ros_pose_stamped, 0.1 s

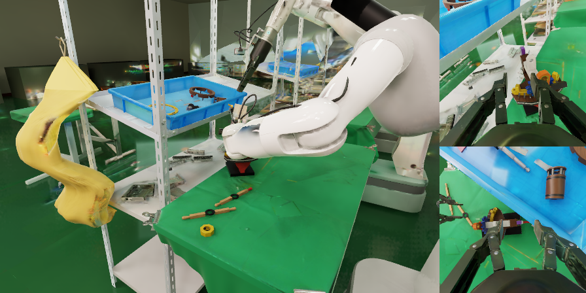R 541 -119 368, 33 37 -87, 55 -82 -14, 51. L 464 87 225, 46 -85 -26, -89 -42 -19, 38. Camera 2 988 551, 47 -81 -35, -86 -51 0
right_pose: {position: {x: 0.5410, y: -0.1190, z: 0.3679}, orientation: {x: -0.930, y: -0.266, z: -0.216, w: 0.136}}
right_gripper: {position: 0.0513}
left_pose: {position: {x: 0.4639, y: 0.0869, z: 0.2252}, orientation: {x: 0.638, y: -0.471, z: 0.551, w: 0.259}}
left_gripper: {position: 0.0377}

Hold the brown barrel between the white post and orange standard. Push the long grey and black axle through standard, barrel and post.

right_pose: {position: {x: 0.5716, y: -0.1342, z: 0.3697}, orientation: {x: -0.926, y: -0.257, z: -0.252, w: 0.115}}
right_gripper: {position: 0.0518}
left_pose: {position: {x: 0.4786, y: 0.0950, z: 0.2477}, orientation: {x: 0.628, y: -0.519, z: 0.531, w: 0.232}}
left_gripper: {position: 0.0386}
